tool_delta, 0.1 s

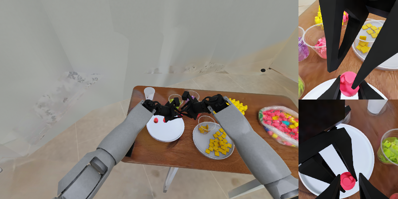R 186 660 492, -60 72 35, 50 -1 87, 25. L 180 695 490, 89 45 9, 10 0 -99, 22. Base. Camera 819, 0 75 66, 100 0 0

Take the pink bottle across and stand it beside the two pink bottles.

R497506479489501508502 L505494492508501499496 B500500500
